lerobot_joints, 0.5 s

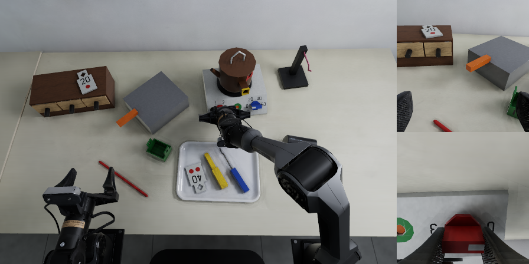R joints 47 125 -74 -77 20 -78, 449 -33 46, 69 13 -71, -14 99 4, 34. L joints 2 1 0 -8 20 6, 178 309 175, 96 5 -27, 6 -100 3, 98. Camera 0 -1 855, 41 5 -91, 5 -100 -3
{"right_j1.pos": 47.3, "right_j2.pos": 124.7, "right_j3.pos": -73.6, "right_j4.pos": -77.1, "right_j5.pos": 20.3, "right_j6.pos": -77.7, "right_grip.pos": 35, "left_j1.pos": 2.5, "left_j2.pos": 1.4, "left_j3.pos": 0.5, "left_j4.pos": -7.6, "left_j5.pos": 19.8, "left_j6.pos": 5.7, "left_grip.pos": 100}

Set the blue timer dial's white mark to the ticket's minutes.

{"right_j1.pos": 47.7, "right_j2.pos": 124.7, "right_j3.pos": -73.2, "right_j4.pos": -77.3, "right_j5.pos": 20.9, "right_j6.pos": -79.0, "right_grip.pos": 53, "left_j1.pos": 2.5, "left_j2.pos": 1.4, "left_j3.pos": 0.5, "left_j4.pos": -7.6, "left_j5.pos": 19.8, "left_j6.pos": 5.7, "left_grip.pos": 100}
